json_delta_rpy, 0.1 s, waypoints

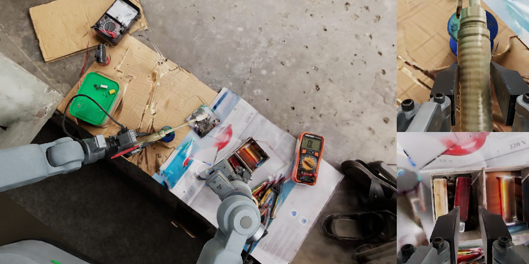R 482 -286 163, 43 9 -90, 82 -45 35, 18. L 475 14 42, 55 -55 -63, -71 -70 -1, 28. Camera 361 -217 1198, 17 8 -98, 41 -91 0

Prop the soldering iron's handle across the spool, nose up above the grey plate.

{"right": {"position": {"x": 0.1, "y": 0.7, "z": -0.1}, "rotation": {"roll": -0.2, "pitch": -0.1, "yaw": -0.5}, "grip": 0.17}, "left": {"position": {"x": -0.1, "y": 1.0, "z": -3.4}, "rotation": {"roll": 0.1, "pitch": 0.3, "yaw": 0.1}, "grip": 0.48}}
